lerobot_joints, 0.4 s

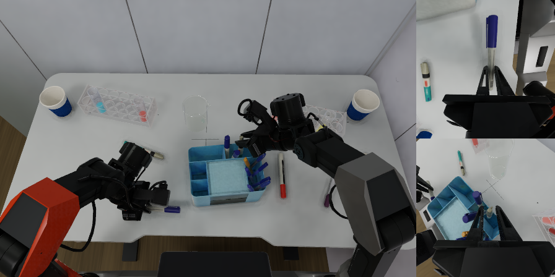R joints 22 113 -74 12 29 -15, 369 -86 128, 33 67 -67, 80 -57 -17, 23. L joints -29 103 -56 37 -18 65, 205 170 42, -4 -33 -94, -100 10 1, 13. Camera 5 -5 853, 45 1 -89, 1 -100 -1
{"right_j1.pos": 22.3, "right_j2.pos": 113.4, "right_j3.pos": -73.9, "right_j4.pos": 12.3, "right_j5.pos": 28.9, "right_j6.pos": -15.5, "right_grip.pos": 23, "left_j1.pos": -29.3, "left_j2.pos": 102.9, "left_j3.pos": -56.3, "left_j4.pos": 37.0, "left_j5.pos": -18.2, "left_j6.pos": 65.5, "left_grip.pos": 13}

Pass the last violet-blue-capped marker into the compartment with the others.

{"right_j1.pos": 21.6, "right_j2.pos": 111.7, "right_j3.pos": -76.0, "right_j4.pos": 16.4, "right_j5.pos": 29.4, "right_j6.pos": -15.8, "right_grip.pos": 24, "left_j1.pos": -23.9, "left_j2.pos": 99.2, "left_j3.pos": -64.6, "left_j4.pos": 39.8, "left_j5.pos": -28.4, "left_j6.pos": 55.7, "left_grip.pos": 0}
